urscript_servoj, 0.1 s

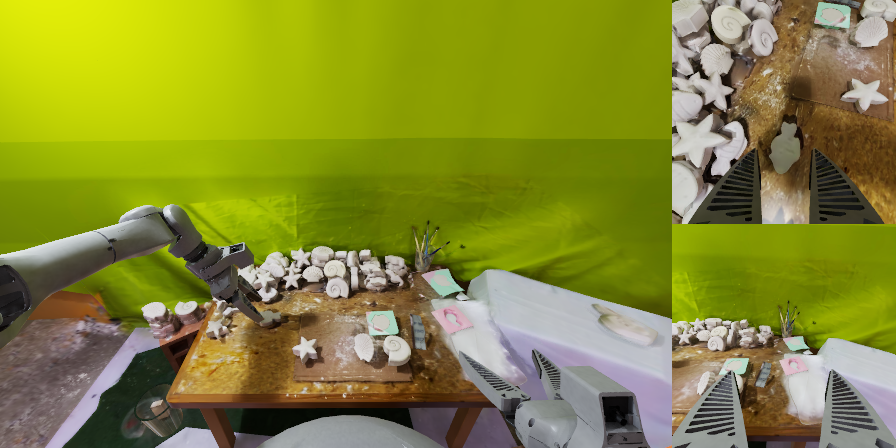R joints -128 3 9 -164 5 -17 6, 330 -264 209, 93 0 -38, 1 -100 3, 119. L joints -11 56 72 -73 -21 23 -65, 585 253 61, 12 -42 -90, -96 -28 0, 67. Base. Camera 34 23 661, 86 0 -51, 0 -100 -1
servoj([-2.2409, 0.0586, 0.1632, -2.8552, 0.0791, -0.2988, 0.1130]) # right
rq_move(2) # right
servoj([-0.1962, 0.9705, 1.2530, -1.2738, -0.3626, 0.4031, -1.1308]) # left
rq_move(112) # left
set_base([0.000, 0.000, 0.0000])

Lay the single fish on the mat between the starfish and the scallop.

servoj([-0.1968, 0.9625, 1.2576, -1.2583, -0.3633, 0.3957, -1.1247]) # left
rq_move(113) # left
set_base([0.000, 0.000, -0.0005])
